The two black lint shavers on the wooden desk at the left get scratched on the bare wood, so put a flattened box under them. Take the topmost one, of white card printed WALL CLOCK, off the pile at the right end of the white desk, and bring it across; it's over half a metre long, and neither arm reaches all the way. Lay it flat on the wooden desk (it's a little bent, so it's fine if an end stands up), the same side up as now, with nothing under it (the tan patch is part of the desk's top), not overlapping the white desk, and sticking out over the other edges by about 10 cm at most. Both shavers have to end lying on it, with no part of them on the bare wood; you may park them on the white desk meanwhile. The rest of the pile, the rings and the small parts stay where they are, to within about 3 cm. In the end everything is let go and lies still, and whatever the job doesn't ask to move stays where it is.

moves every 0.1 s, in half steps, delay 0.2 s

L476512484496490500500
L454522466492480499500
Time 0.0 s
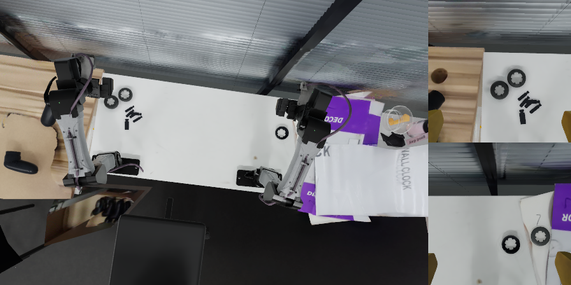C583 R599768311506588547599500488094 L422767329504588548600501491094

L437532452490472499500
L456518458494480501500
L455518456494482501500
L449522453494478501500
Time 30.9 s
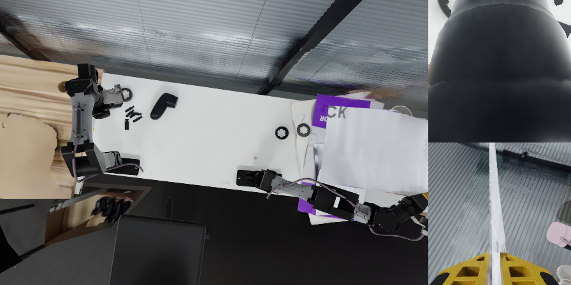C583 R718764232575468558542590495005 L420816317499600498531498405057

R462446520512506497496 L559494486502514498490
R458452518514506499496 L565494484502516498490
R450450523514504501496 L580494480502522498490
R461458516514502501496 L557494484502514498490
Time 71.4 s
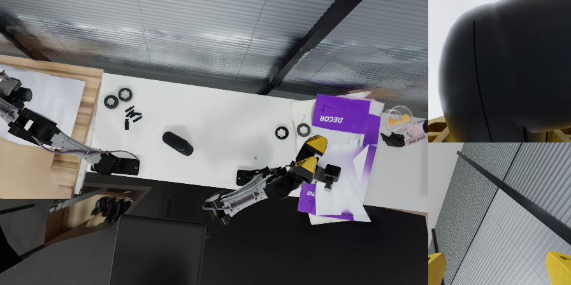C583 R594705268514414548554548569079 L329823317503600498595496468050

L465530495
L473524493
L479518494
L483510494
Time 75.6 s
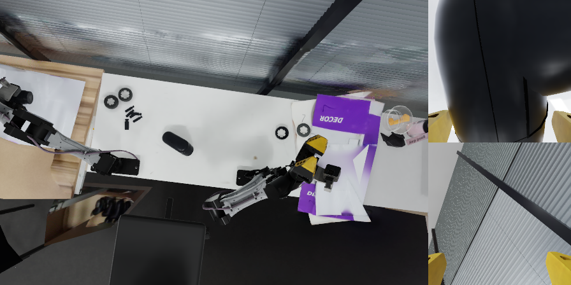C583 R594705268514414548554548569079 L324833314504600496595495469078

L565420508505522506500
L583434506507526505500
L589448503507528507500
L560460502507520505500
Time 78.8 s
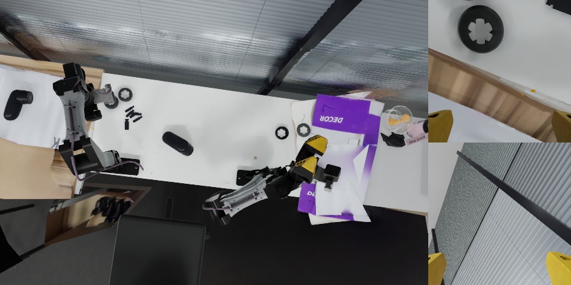C583 R594705268514414548554548569079 L413816317501600496529496404078

L553492491504508502500
L563492486504510502500
L579490484504516502500
L553490489504508502500
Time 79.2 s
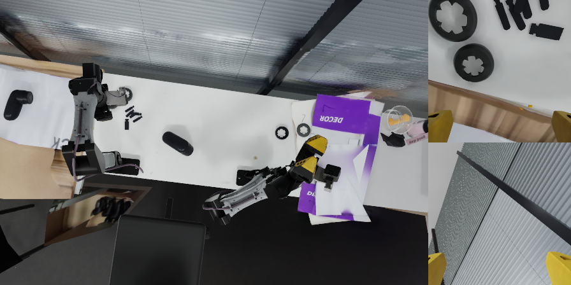C583 R594705268514414548554548569079 L423816316500600497519497402078

L553492487504508500500
L561494482502512500500
L576492476502518500500
L553492483504508500500
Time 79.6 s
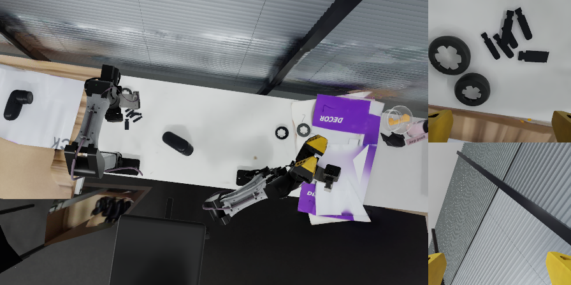C583 R594705268514414548554548569079 L435815315500600498507498400078

L550492477504508500500
L558492472504510500500
L573492465504516500500
L548492475504508500500
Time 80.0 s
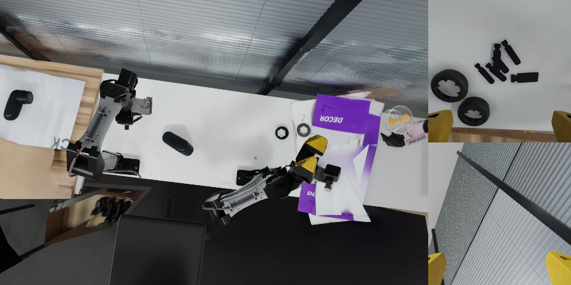C583 R594705268514414548554548569079 L448816312499600498493498400078

L545492471504508500500
L551490465502512500500
L564492456502516500500
L543490470504508498500
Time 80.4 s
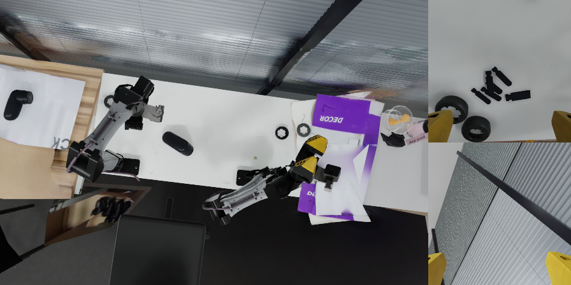C583 R594705268514414548554548569079 L456816307499600498483498401078

L545490469504508498500
L553490465504510498500
L566490455502516498500
L547490471502508498500
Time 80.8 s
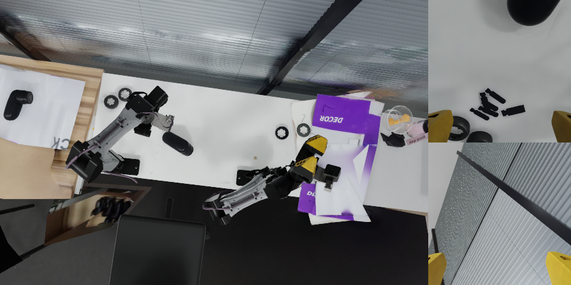C583 R594705268514414548554548569079 L465816301498600498472498404078

L550488473504508498508
L559486468504512498508
L567486463504514496500
L552488475504508496500
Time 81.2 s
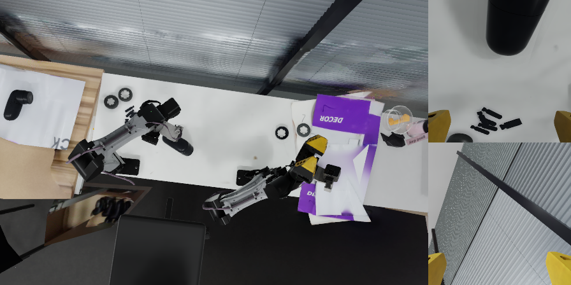C583 R594705268514414548554548569079 L475816292497600498459497409086

L544490480504506496507
L543490484504506496507
L543490486504506496500
L537490488503504494500
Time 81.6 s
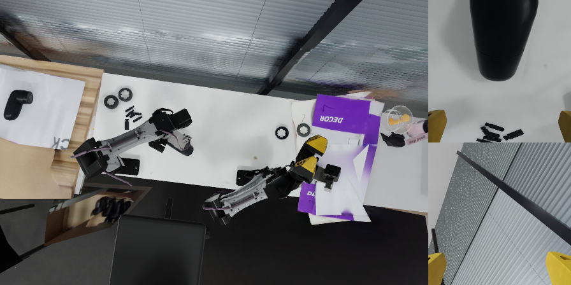C583 R594705268514414548554548569079 L482816286496600498451496413092

L533488493505502493500
L530488495503500494500
L528490497503500494500
L526490497503500494500
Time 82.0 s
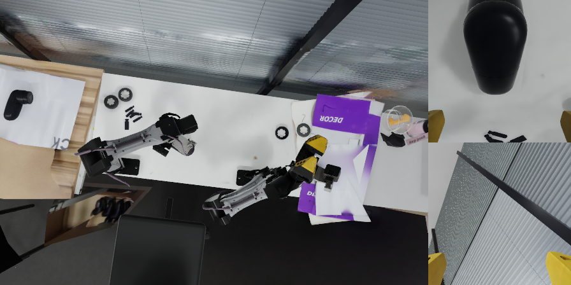C583 R594705268514414548554548569079 L486817284496600498447496415092

L526488495503500494500
L526488497503500494500
L522488500503498494500
L519488504503496494500
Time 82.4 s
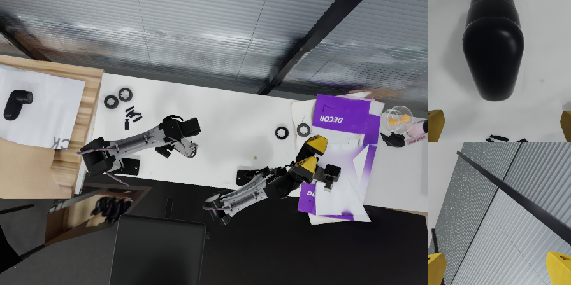C583 R594705268514414548554548569079 L488817282496600498445496417092

L515488505503496494500
L515486507503496494500
L515486507503496494500
L515486507503496494500
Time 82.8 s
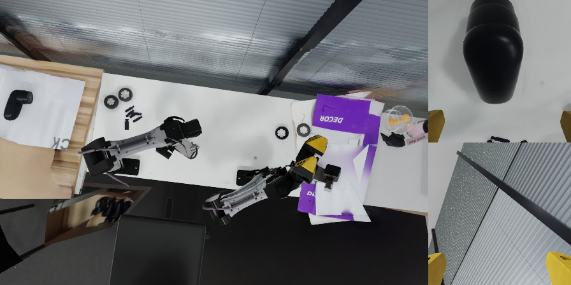C583 R594705268514414548554548569079 L489817282496600498445496417092

L511490505504498496500
L506494503
L502498502
hold
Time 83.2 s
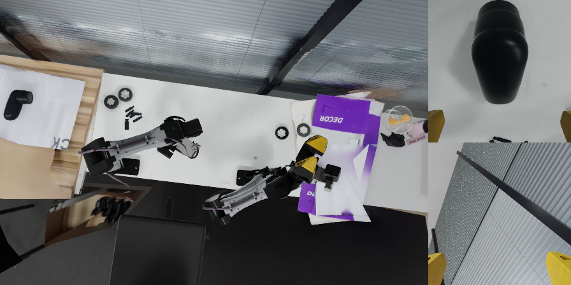C583 R594705268514414548554548569079 L490816282498600499446498416092

hold
hold
hold
L500526500
L502552500
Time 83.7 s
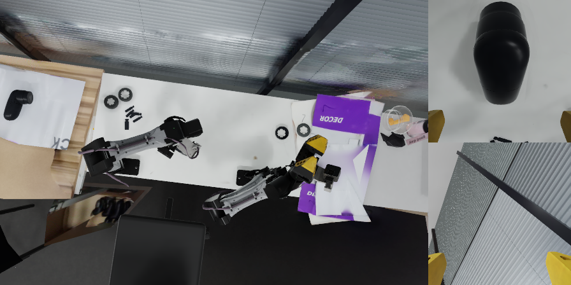C583 R594705268514414548554548569079 L490816282498600500446499416092

L491576495
L481584490495500511500
L481568490495500511500
L481556490495500511500
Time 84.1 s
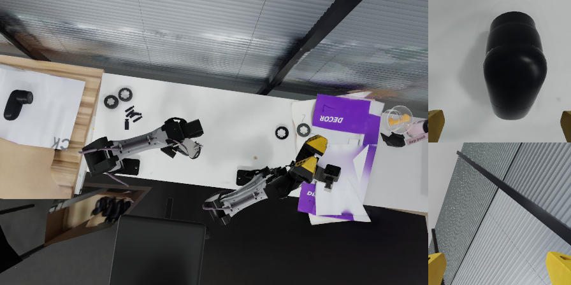C583 R594705268514414548554548569079 L494824283503600502445503416092

L483550492497500508500
L483548492497500508500
L479544490497500508500
L479538492497500508500
